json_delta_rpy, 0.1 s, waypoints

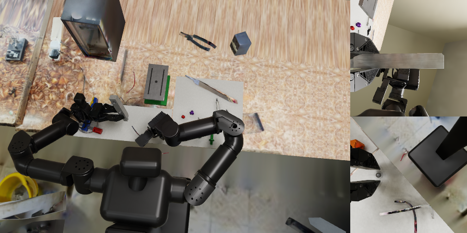R 273 -36 39, 0 -1 -100, 65 76 0, 21. L 320 150 190, -2 -96 27, -96 9 28, 26. Camera -20 -146 1445, 28 3 -96, 13 -99 0

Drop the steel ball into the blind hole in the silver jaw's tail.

{"right": {"position": {"x": 0.6, "y": -1.5, "z": -5.3}, "rotation": {"roll": 0.5, "pitch": 0.1, "yaw": -0.4}}, "left": {"position": {"x": 0.0, "y": 1.1, "z": 0.0}, "rotation": {"roll": 0.5, "pitch": 0.1, "yaw": 0.6}, "grip": 0.00}}
